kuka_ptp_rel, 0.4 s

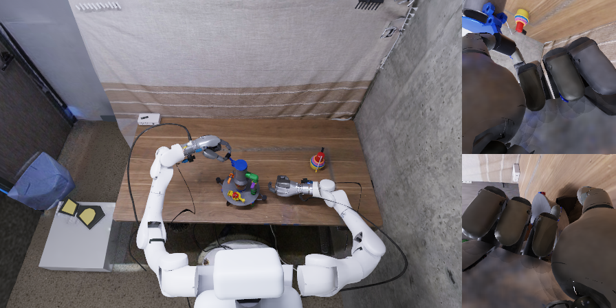R joints -33 -65 -42 -91 -114 12 -58, 531 -182 100, 76 34 -56, 12 -92 -38, 30, tips -50 -145 232, -48 -181 232, -22 -142 136, 2 -144 130, 17 -149 127. L joints 25 35 10 -99 1 -10 -57, 540 65 367, -26 -60 -76, 92 -39 0, 19, tips -70 156 212, -70 186 215, -40 150 120, -16 154 117, 1 158 112. Camera -108 40 1402, 54 1 -84, -1 -100 -2

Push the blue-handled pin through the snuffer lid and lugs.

R: PTP_REL {A1 6.81, A2 -3.48, A3 -5.69, A4 -1.51, A5 -4.06, A6 7.94, A7 2.24}
R: GRIP(32.5)
L: GRIP(0.0)
